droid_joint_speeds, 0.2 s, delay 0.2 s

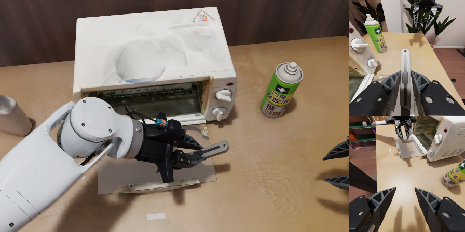R joints -14 -3 -6 -91 45 2 60, 378 -320 141, 20 64 -74, 96 -30 0, 44. L joints 37 -59 -21 -76 -34 17 -51, 451 -61 118, 0 -82 -58, -100 -2 3, 23. Camera 176 18 745, 51 -6 -86, -11 -99 0

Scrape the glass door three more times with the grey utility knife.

[0.00, 0.00, 0.00, 0.00, 0.00, 0.00, 0.00, 0.50, -0.02, -0.38, 0.02, 0.18, 0.06, 0.10, 0.14, 1.00]
